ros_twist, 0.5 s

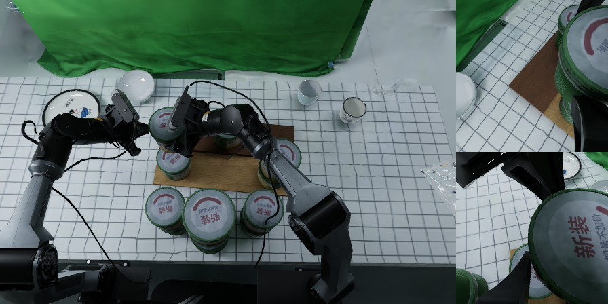R 363 106 207, 16 71 -68, 98 -21 1, 94. L 361 185 212, 42 -55 -72, -82 -58 -3, 0. Camera 12 -29 938, 38 0 -93, 4 -100 2

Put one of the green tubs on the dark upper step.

right_twist: {linear: {x: 0.118, y: -0.009, z: -0.040}, angular: {x: -0.01, y: -0.02, z: 0.05}}
right_gripper: {position: 0.053}
left_twist: {linear: {x: 0.121, y: -0.017, z: -0.037}, angular: {x: 0.01, y: 0.01, z: -0.12}}
left_gripper: {position: 0.000}
